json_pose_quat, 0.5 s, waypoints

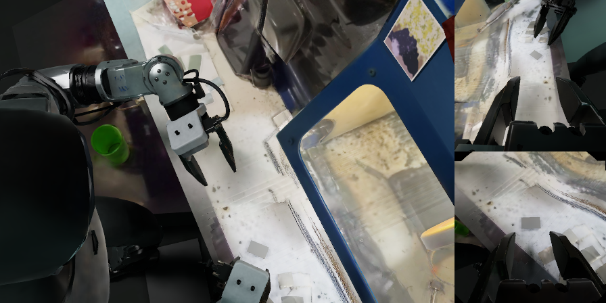R 225 -54 36, 46 61 -64, 79 -61 -1, 43. L 205 97 101, 25 -81 -53, -96 -15 -23, 45. Camera 187 -80 753, 6 30 -95, 97 -23 -1
{"right": {"position": [0.225, -0.054, 0.036], "rotation": [0.191, -0.814, -0.399, -0.376], "gripper": 0.043}, "left": {"position": [0.205, 0.097, 0.101], "rotation": [0.228, 0.628, -0.610, 0.425], "gripper": 0.045}}

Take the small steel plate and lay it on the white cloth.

{"right": {"position": [0.236, -0.034, 0.006], "rotation": [0.188, -0.814, -0.403, -0.373], "gripper": 0.044}, "left": {"rotation": [0.228, 0.628, -0.611, 0.425]}}
